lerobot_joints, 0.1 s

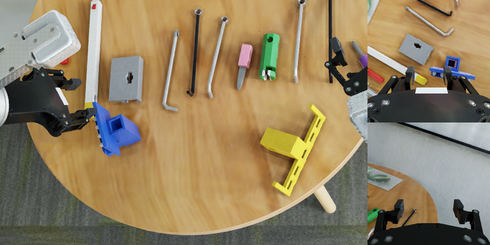R joints 12 32 -26 -81 16 -8 -3, 585 -224 141, 95 29 -9, 30 -91 29, 70. L joints -49 38 55 -89 -11 60 -41, 520 144 121, 35 -23 -91, -82 -54 -18, 39. Camera 309 -208 715, 28 31 -91, 10 -95 -29
{"right_j1.pos": 11.8, "right_j2.pos": 32.4, "right_j3.pos": -26.5, "right_j4.pos": -80.8, "right_j5.pos": 15.6, "right_j6.pos": -8.1, "right_j7.pos": -2.8, "right_grip.pos": 100, "left_j1.pos": -49.2, "left_j2.pos": 37.5, "left_j3.pos": 55.0, "left_j4.pos": -88.8, "left_j5.pos": -10.7, "left_j6.pos": 60.1, "left_j7.pos": -41.1, "left_grip.pos": 56}

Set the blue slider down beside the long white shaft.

{"right_j1.pos": 11.8, "right_j2.pos": 32.4, "right_j3.pos": -26.5, "right_j4.pos": -80.8, "right_j5.pos": 15.6, "right_j6.pos": -8.1, "right_j7.pos": -2.8, "right_grip.pos": 100, "left_j1.pos": -59.1, "left_j2.pos": 33.2, "left_j3.pos": 64.7, "left_j4.pos": -81.2, "left_j5.pos": -9.0, "left_j6.pos": 61.5, "left_j7.pos": -51.9, "left_grip.pos": 55}
